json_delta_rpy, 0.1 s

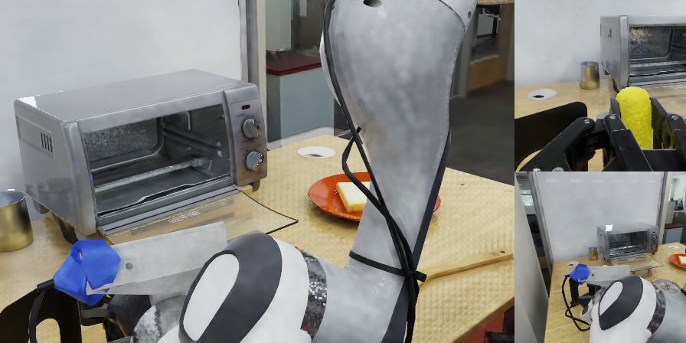R 610 211 158, 73 -68 -3, -68 -73 0, 33. Camera 234 798 519, 32 -88 -34, -94 -34 0

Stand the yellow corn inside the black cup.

{"arm": {"grip": 0.00}}
